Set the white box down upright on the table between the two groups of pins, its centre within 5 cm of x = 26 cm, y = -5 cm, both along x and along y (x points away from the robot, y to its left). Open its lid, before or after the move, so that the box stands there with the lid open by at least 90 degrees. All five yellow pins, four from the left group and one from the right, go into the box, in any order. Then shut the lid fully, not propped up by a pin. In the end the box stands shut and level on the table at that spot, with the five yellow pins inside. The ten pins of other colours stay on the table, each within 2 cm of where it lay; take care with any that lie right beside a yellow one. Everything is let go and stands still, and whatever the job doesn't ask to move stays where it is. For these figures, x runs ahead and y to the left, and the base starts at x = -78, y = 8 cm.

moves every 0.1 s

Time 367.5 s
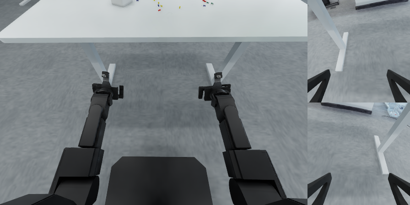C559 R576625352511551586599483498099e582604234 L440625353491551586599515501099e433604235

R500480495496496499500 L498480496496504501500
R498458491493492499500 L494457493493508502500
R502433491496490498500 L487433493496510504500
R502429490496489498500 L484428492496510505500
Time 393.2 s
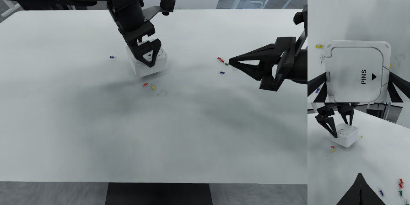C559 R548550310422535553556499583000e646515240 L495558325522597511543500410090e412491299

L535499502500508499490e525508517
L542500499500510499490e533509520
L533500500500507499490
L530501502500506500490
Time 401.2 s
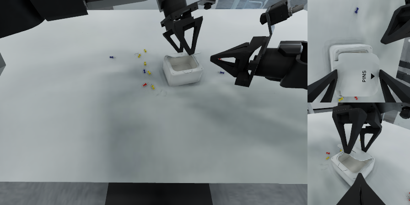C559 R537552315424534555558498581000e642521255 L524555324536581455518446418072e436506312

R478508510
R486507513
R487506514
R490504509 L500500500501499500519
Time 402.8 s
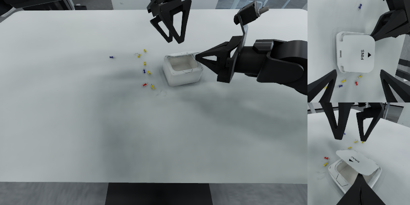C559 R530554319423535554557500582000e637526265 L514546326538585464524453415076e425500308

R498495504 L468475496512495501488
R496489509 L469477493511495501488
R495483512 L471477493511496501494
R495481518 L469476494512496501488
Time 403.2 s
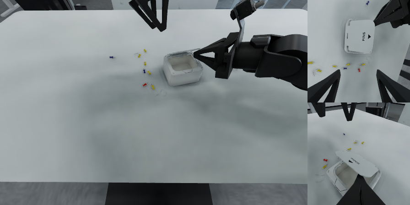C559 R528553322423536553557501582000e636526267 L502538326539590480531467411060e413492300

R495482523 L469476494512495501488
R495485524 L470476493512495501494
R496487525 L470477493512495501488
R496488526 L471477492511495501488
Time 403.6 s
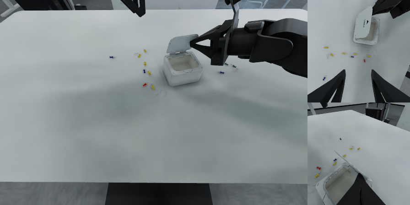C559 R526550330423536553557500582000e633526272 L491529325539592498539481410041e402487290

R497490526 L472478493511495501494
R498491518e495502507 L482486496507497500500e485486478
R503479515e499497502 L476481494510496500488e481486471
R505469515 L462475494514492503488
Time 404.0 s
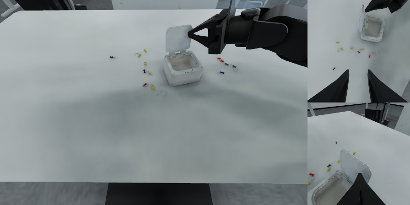C559 R526547336423537553557501582000e631526275 L483520324538591514545495411028e396482281

R506477512 L469482494509494501494
R503482509503502501500 L488495495503499500500
R500493501 L500503496
R499494499 L501504496
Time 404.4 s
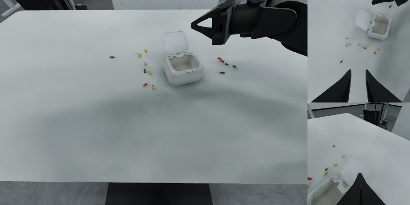C559 R527543339424536554558500581000e631524275 L477516324538590521549500413025e390481274

R499495498 L500503497
R499495498 L500503497
R499495499 L500502498
R500496500 L500502499
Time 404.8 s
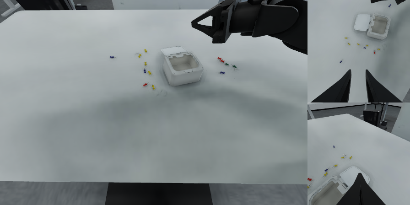C559 R527542339424535555558500581000e631524275 L477516323538590521548500413025e390481274

R500498500
hold
hold
R510502502504494496514
R519504504508489492510
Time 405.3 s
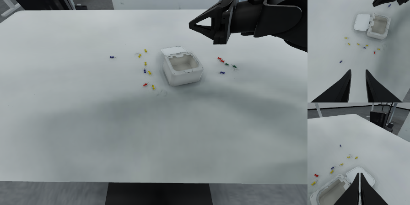C559 R525541336419535547548494588006e632523275 L477516323538590521548500412025e390481274

R533505516510493491518
R537506519509495491510 Le503491496
R532506516509493490516 L505515502498492502500e509489502
R530505514510492490512 L509525505497485504500
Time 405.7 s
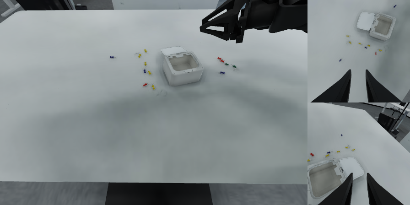C559 R534542338417540538530475592026e634520271 L476520325535591523557498418025e391479275

R523503514505498495506 L514520498498495503500
R524502513505498495511 L515522497497494503500
R524503508508492492511 L512526504497485502500
R529502514509492491517 L516535501495486504500
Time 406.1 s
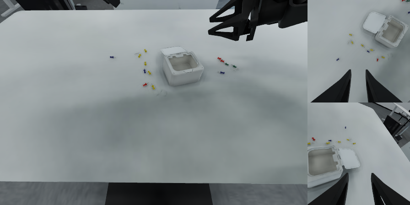C559 R541544339416544531515463592041e634517271 L480528327527592527572499431025e398477280

R529501515509493491512 L519539497494487504500
R527502514509493491516 L517538499494486504500
R525499512510491492511 L517537500494487504500e529516534
R524498513510490492516e498504504 L517536502494486504500e529523535
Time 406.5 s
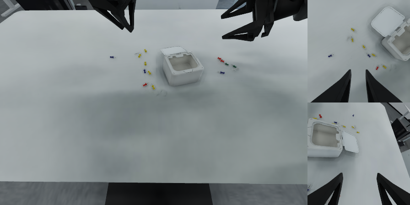C559 R552546342419553525494450587061e634516271 L484542328515596525587499451025e409479291

R521498512510490492512e497506506 L519536502494486502500
R518499511509490494516 L521530504495486502500
R520506507507489493511 L520528506495484502500
R518505507507490494516 L516527509497488501500e525532525
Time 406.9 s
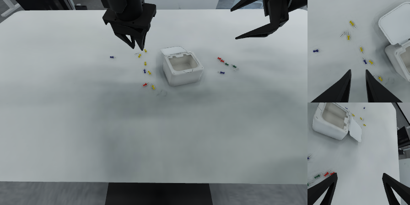C559 R561546345422559519473441576081e634516272 L490554329505597522596502470025e420487302

R513503505506492494512 L513525508498493500500e516531519
R510500504505494495507 L508524504496494499500
R505500503503497497500 L506511506499497500500
R506505502502497497511 L505508507
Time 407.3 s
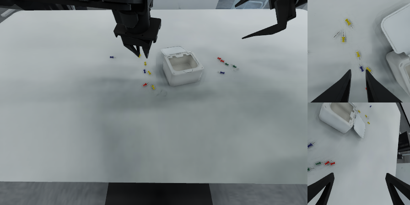C559 R565545346423562517464437569092e633514273 L492560329504598520597501476025e423495306

R508506502502496496511 L503510507
R508504501502497496506 L502513506
R508502503503498497500 L503513505
R509504502502498497500 L503511506
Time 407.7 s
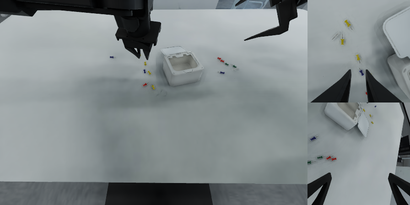C559 R566546346425564514458436564099e633512273 L492563330504598520597501476025e423498307

R509505501501498497500 L503510505
R509504502502499497500 L503511505
R509503502502499498500 L503510505
R508502501 L502508504
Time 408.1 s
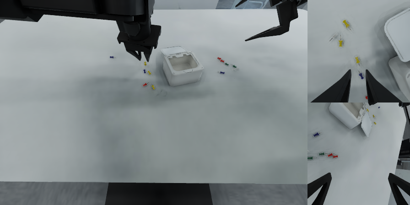C559 R567546347425565513454435560099e633511273 L492565331505598520597500476025e423499307

R508503501 L502506504
R508503502 L502505504
R508503502 L502505504
R508503502 L502505504
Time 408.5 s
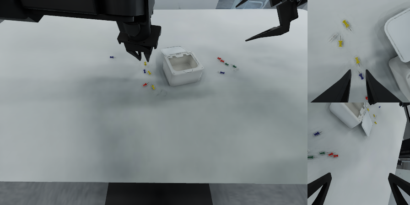C559 R568546347426566513453435561099e633511273 L492566331505598520597500477025e424500307

R506502501 L502505504
R504501500 L501503502
L500502502
hold
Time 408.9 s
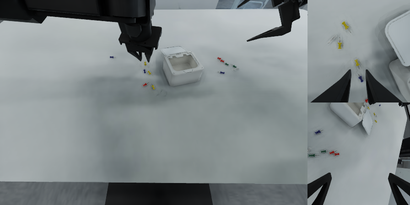C559 R569547347426566514454436561099e633511272 L493566332504598520597500477025e424500308

hold
hold
hold
L498504503
L496508506
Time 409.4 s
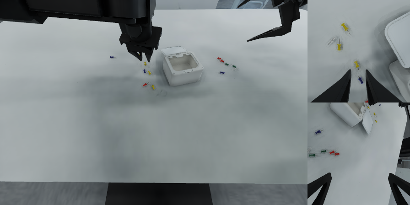C559 R569547347426566514454436561099e633511272 L493567332505598520597500476025e424500308

L496510505
L496509504
L497506503
L497504502
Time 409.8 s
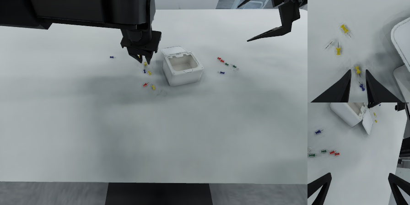C559 R569547347426566514454436561099e633511272 L493570333504598520597500476025e425503308

L499503501
L499502501
L500502500
L500501500
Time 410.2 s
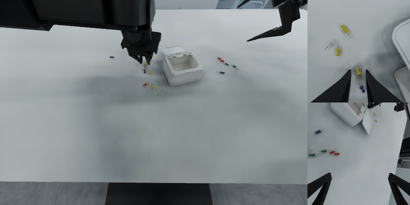C559 R569547347426566514454436561099e633511272 L493571334504598520597500477025e425503308

L500502500
hold
L500502501
L500502501
L500503500
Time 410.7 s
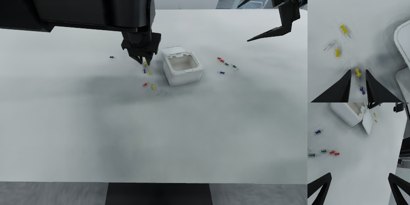C559 R569547347426566514454436561099e633511272 L493572334504598520597500477025e425504309

L500502500
L500502500
hold
L500501501500500500475
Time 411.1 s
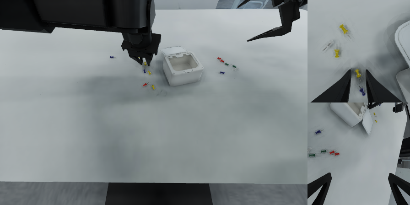C559 R569547347426566514454436561099e633511272 L493572334504598520597500477018e425504309

L500501500500500500475
L500501500500500500489
L500501499500500499493
L500501499500500499493
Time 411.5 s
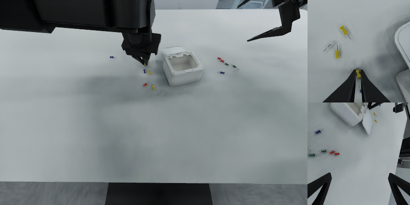C559 R569547347426566514454436561099e633511272 L493572334504598520597500477009e425504309

L500501499500500500493
L499493497
L499484495
L499472494
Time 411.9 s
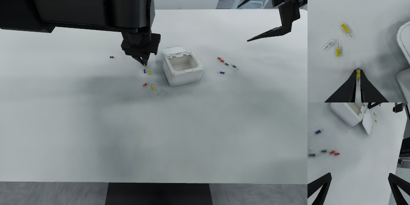C559 R569547347426566514454436561099e633511272 L492572333503598518598501478006e425503309

L498463493501501499495
L499470497502501499495
L499484499503501499495
L498494498
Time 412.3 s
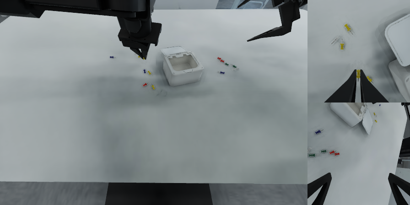C559 R569547347426566514454436561099e633511272 L493565332504598519597501477006e425498307

L498495498
L498494498
L498494498
L498495500
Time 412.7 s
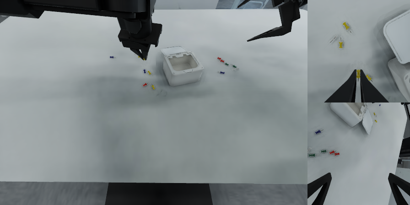C559 R569547347426566514454436561099e633511272 L493565331504598519597501476006e424498307

L497495501
L497496501
L499498501
hold
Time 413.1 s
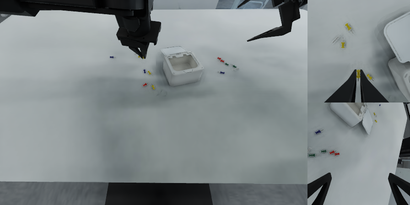C559 R569547347426566514454436561099e633511272 L492563332504598520597501477006e424497307

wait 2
L513489497
L526478493500502500495
L541478492501505500495
L547488490501506500495
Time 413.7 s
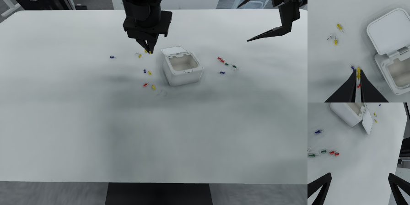C559 R569547347426566514454436561099e633511272 L500557328504598520597501474006e430493308

L544497490500505500495
L529499495
L530502494499502500495
L534504493499502500495
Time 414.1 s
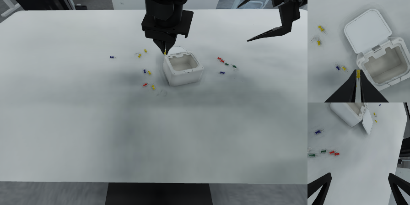C559 R569547347426566514454436561099e633511272 L511555326505598520596501471006e441493310

L545505488499505499495
L532505491499503500495e530510507
L520516495
L516527497498500500495
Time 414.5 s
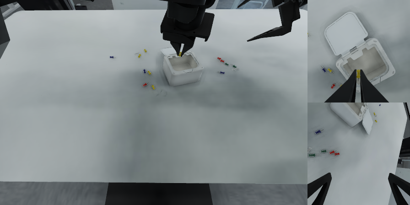C559 R569547347426566514454436561099e633511272 L520557323506597521595501468006e450495312

L514534495497502500495
L509535496
L504524498
L502515498498500501514
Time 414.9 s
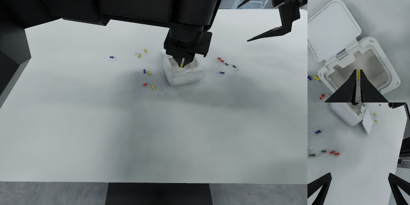C559 R569547347426566514454436561099e633511272 L522564322507598520594500467007e452503314

L503507500500500501511
L503506500500499501509
L503506500
L504506499
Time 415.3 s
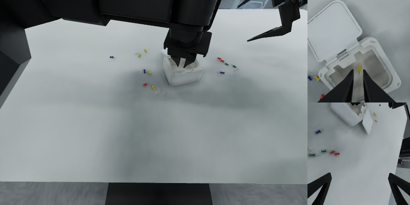C559 R569547347426566514454436561099e633511272 L522565322507598520595500467016e452503314

L504506499
L504496499
L502485500
L501472501
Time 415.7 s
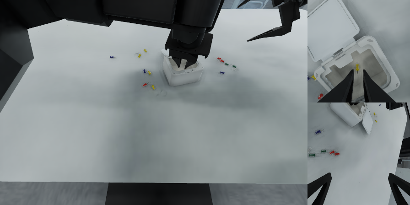C559 R569547347426566514454436561099e633511272 L523564321505598518595501467016e453502314

L500461503
L501472504
L501486504
L500495501
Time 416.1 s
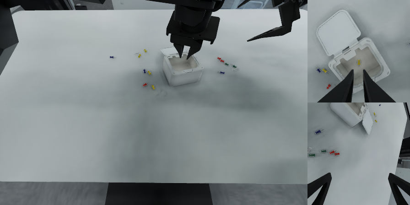C559 R569547347426566514454436561099e633511272 L523557322505598520595502468016e453495312

L500496501
L500496501
L500496501
L500497500
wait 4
L488500510500497499500
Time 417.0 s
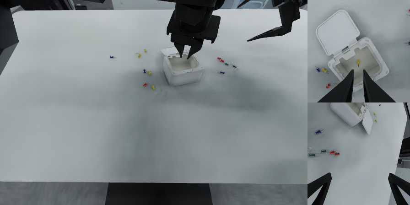C559 R569547347426566514454436561099e633511272 L523556322506598519594501467016e452495312

L476501520500494500500
L470502524500492500500
L468502526501490500506
L468503525501491501506
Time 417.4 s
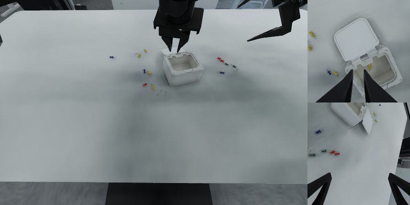C559 R569547347426566514454436561099e633511272 L515556330506598519597499475019e444495312

L466503527500491501500
L473502521501492501500
L473501521501492501500
L472501522501493501500
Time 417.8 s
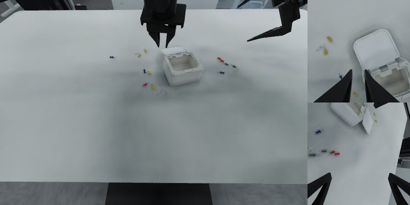C559 R569547347426566514454436561099e633511272 L506557337504598519599499483021e438495311

L463501529501489501500
L471500522501491501500
L477506519501493501505
L481510516501495501505
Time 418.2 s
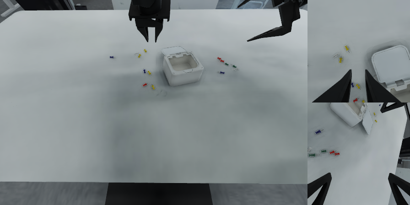C559 R569547347426566514454436561099e633511272 L498557344502598520600499493024e433495309

L477514517501494501500
L479513514500495501500
L486519507499497501500
L491519504
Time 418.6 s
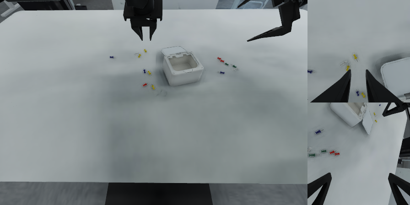C559 R569547347426566514454436561099e633511272 L494559349502598522600499497025e430497309

L493519502
L493516503
L492514503
L493515502
